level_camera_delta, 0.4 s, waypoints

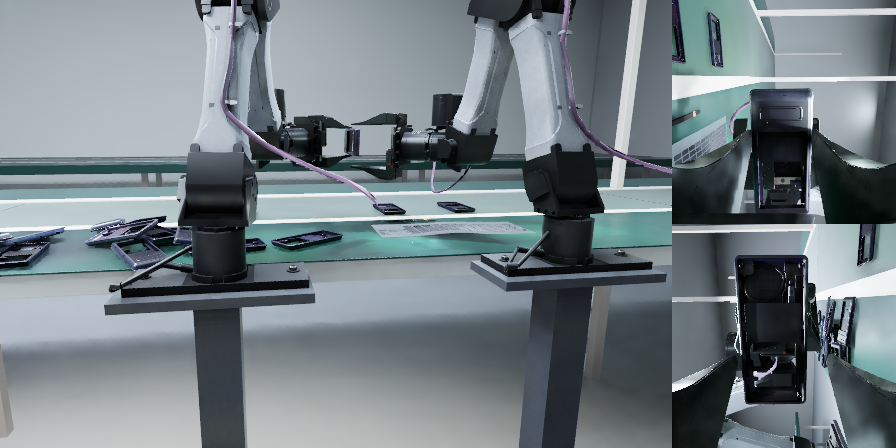R 46 22 933, -88 -1 48, -2 100 0, 81. L 17 16 973, 68 0 73, 0 -100 -1, 54. Camera 192, 0 20 98, 100 0 0

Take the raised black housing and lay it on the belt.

R499494503500500502501 L500500500500500500459
